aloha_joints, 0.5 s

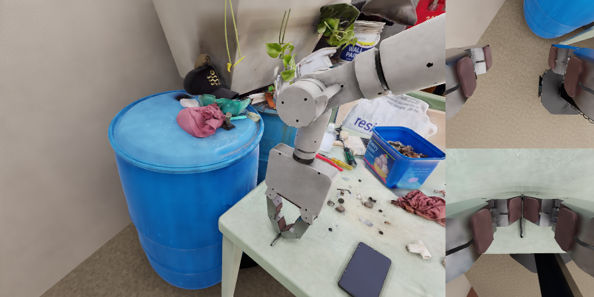R joints 37 92 130 82 143 -56 -85, 448 -182 7, 1 0 -100, -73 -68 -1, 13. L joints -80 22 18 -103 55 -124 136, 267 511 272, 30 -2 -96, 0 -100 2, 102. Torso joints 24. Base. Camera 56 -1 578, 83 0 -56, 0 -100 0
[-1.404, 0.380, 0.310, -1.791, 0.951, -2.156, 2.367, 1.00, 0.644, 1.612, 2.261, 1.437, 2.503, -0.979, -1.482, 0.12, 0.024, 0.000, 0.000, 0.000]

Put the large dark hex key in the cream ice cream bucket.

[-1.404, 0.380, 0.310, -1.791, 0.951, -2.156, 2.367, 1.00, 0.643, 1.615, 2.267, 1.431, 2.507, -0.986, -1.479, 0.12, 0.024, 0.000, 0.000, 0.000]
